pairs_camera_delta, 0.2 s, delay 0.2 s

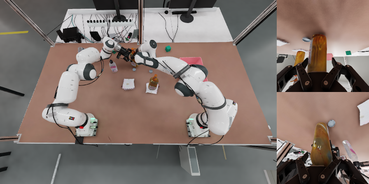R -50 -393 1099, -47 -6 88, -61 75 -27, 89. L -51 -374 1156, 82 44 36, 33 -88 33, 89. Camera 1051, -1 -36 -93

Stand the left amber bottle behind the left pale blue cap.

R: position x=+13 y=+8 z=-32 rotation rx=+0.2 ry=-0.5 rz=-0.2 grip=-1 | L: position x=-31 y=-9 z=-16 rotation rx=+0.0 ry=-0.1 rz=+0.6 grip=+1
